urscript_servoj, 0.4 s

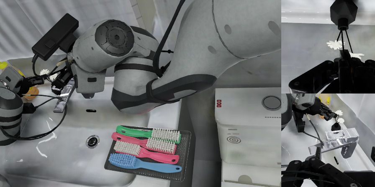R joints -98 -47 152 -80 -11 178 -146, 437 325 286, 57 63 -53, 75 -66 3, 85. L joints -104 -52 116 -138 -3 202 62, 646 549 126, 76 -28 -58, 33 95 -3, 2. Camera -120 36 715, 66 14 -74, -12 -95 -29
servoj([-1.7179, -0.8159, 2.6541, -1.3894, -0.1849, 3.1098, -2.5496]) # right
rq_move(7) # right
servoj([-1.8124, -0.9162, 2.0194, -2.4084, -0.0487, 3.5318, 1.0778]) # left
rq_move(249) # left

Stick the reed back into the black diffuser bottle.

rq_move(4) # right
servoj([-1.8324, -0.9366, 2.0371, -2.3965, -0.0430, 3.5468, 1.0869]) # left
rq_move(254) # left
